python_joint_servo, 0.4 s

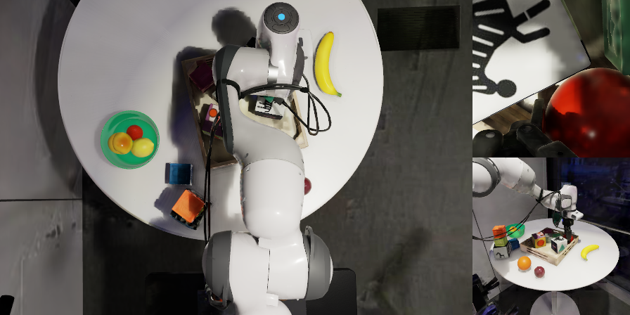R joints -5 52 -1 -70 1 121 38, 755 -68 43, -1 0 -100, 66 75 -1, 77. Camera 422 27 1200, 8 0 -100, -2 -100 0
arm.servo_j([-0.081, 0.901, -0.012, -1.214, 0.013, 2.104, 0.656])
arm.gripper.move(0.077)

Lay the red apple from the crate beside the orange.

arm.servo_j([-0.081, 0.807, -0.013, -1.248, 0.012, 2.049, 0.657])
arm.gripper.move(0.037)
